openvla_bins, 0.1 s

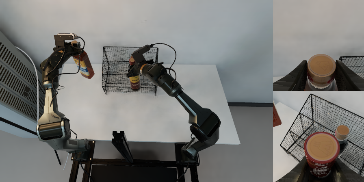R -14 -125 788, -41 -26 87, 83 -51 24, 28. L -319 -239 809, 13 -60 79, 99 7 -11, 35. Camera 982, -2 -48 -87

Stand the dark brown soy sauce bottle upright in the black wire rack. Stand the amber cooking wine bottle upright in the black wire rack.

134 119 122 134 124 130 34 131 127 118 133 127 127 48
